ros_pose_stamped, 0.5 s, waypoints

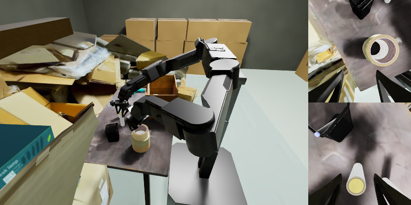R 569 50 105, 22 34 -92, 83 -56 0, 55. L 393 297 241, 30 -16 -94, -49 -87 0, 55. Camera 216 869 793, 11 -82 -56, -99 -14 0
right_pose: {position: {x: 0.5691, y: 0.0496, z: 0.1050}, orientation: {x: -0.865, y: -0.459, z: -0.181, w: 0.098}}
right_gripper: {position: 0.0549}
left_pose: {position: {x: 0.3931, y: 0.2972, z: 0.2413}, orientation: {x: 0.954, y: -0.247, z: 0.166, w: 0.042}}
left_gripper: {position: 0.0545}

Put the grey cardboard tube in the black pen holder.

right_pose: {position: {x: 0.5597, y: 0.0368, z: 0.2083}, orientation: {x: -0.853, y: -0.479, z: -0.180, w: 0.101}}
right_gripper: {position: 0.0564}
left_pose: {position: {x: 0.3932, y: 0.2970, z: 0.2412}, orientation: {x: 0.954, y: -0.247, z: 0.166, w: 0.043}}
left_gripper: {position: 0.0558}
